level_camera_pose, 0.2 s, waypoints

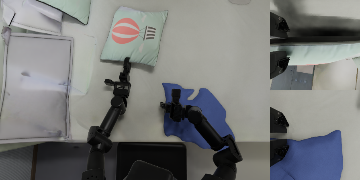R 96 1310 109, -20 94 28, 97 23 -6, 13. L -152 1271 410, 15 24 96, -7 -96 26, 26. Camera 1337, -8 98 16, 100 8 0
R524827277480594528597523494013 L462818352515524596493404526026

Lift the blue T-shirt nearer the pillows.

R524827277480594528597523494041 L463818352516524596493404526058
